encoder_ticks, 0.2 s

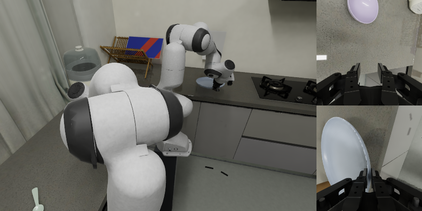R joints -113 5 -8 -137 66 153 -57, -271 -801 127, 12 -57 -82, -18 80 -58, 7. L joints -5 -9 -49 -137 -53 155 -62, 331 -180 223, 10 -56 -82, 7 -82 57, 34. Camera -114 472 816, 18 -79 -58, -97 -22 0
760,2103,1956,494,2801,3794,1401,7,1988,1948,1494,489,1447,3806,1337,34

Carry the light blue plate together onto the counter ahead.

760,2102,1955,494,2794,3789,1411,0,1992,2001,1467,511,1471,3856,1279,34
